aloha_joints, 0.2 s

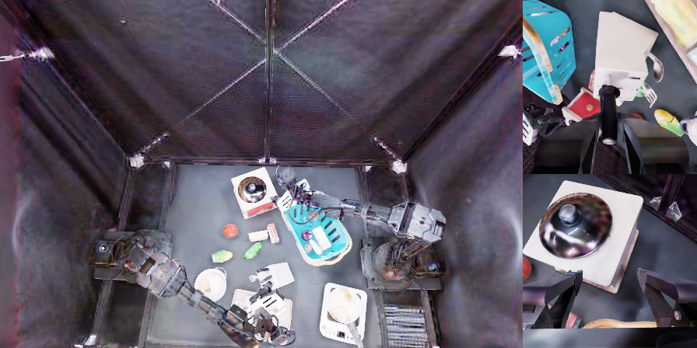R joints -27 3 26 -25 18 43, 234 -42 135, 42 55 -72, 70 -70 -12, 63. L joints -30 35 -31 39 100 19, -118 0 180, 65 -12 -75, -47 71 -52, 14. Camera -220 3 1240, 44 2 -90, 3 -100 0
[-0.520, 0.616, -0.545, 0.673, 1.744, 0.337, 0.23, -0.469, 0.060, 0.451, -0.434, 0.312, 0.748, 1.00]

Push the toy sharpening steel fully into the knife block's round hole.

[-0.505, 0.577, -0.464, 0.662, 1.658, 0.311, 0.00, -0.469, 0.060, 0.451, -0.434, 0.312, 0.748, 1.00]
